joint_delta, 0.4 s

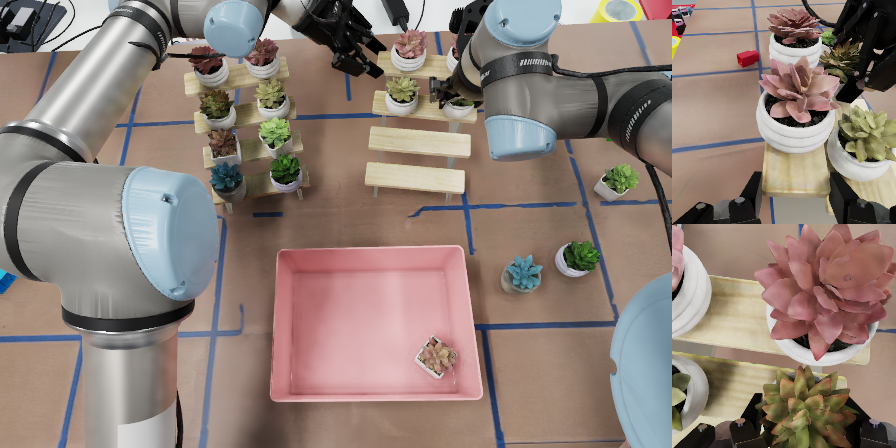R joints 92 -66 99 -145 -91 3, 694 -223 156, 37 -1 -93, -2 -100 0, 59. L joints -99 -146 -45 -79 40 91, 778 -81 178, -12 -76 -64, -99 15 0, 51. Camera 165 -18 802, 41 3 -91, -1 -100 -4

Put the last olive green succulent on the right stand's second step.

R501500503492498501518 L500500500500500500460
